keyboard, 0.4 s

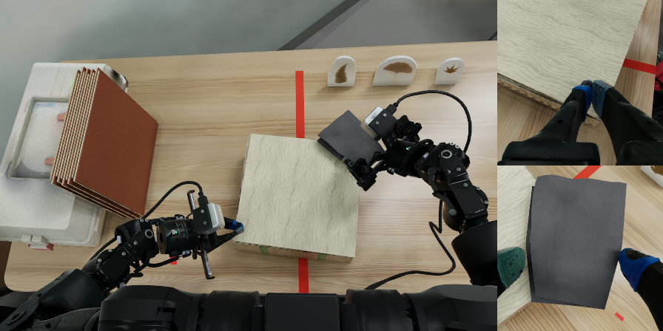R 139 812 361, -52 69 51, 72 2 70, 81. L -103 808 200, 82 53 23, 26 1 -97, 0. Camera 928, -10 92 38, 99 11 0

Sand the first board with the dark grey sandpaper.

R> w1 x31
